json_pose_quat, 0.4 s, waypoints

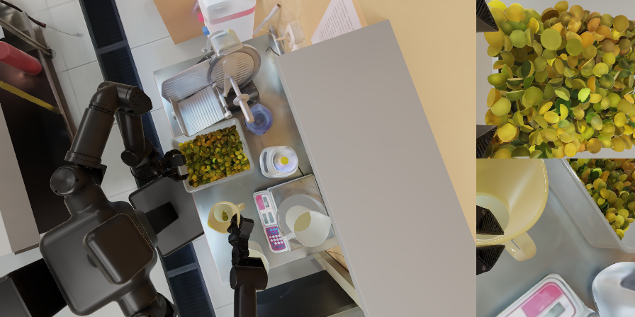R 324 -176 155, 18 41 -90, 71 -68 -17, 12. L 220 177 100, 39 -8 -92, -19 -98 1, 103. Camera 438 12 1362, 2 5 -100, 87 -49 0
{"right": {"position": [0.324, -0.176, 0.155], "rotation": [0.160, -0.903, -0.364, -0.162], "gripper": 0.012}, "left": {"position": [0.220, 0.177, 0.100], "rotation": [0.023, 0.975, -0.093, 0.201], "gripper": 0.103}}

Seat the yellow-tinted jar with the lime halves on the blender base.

{"right": {"position": [0.326, -0.176, 0.193], "rotation": [0.160, -0.905, -0.360, -0.161], "gripper": 0.000}, "left": {"position": [0.219, 0.179, 0.121], "rotation": [0.018, 0.977, -0.099, 0.188]}}
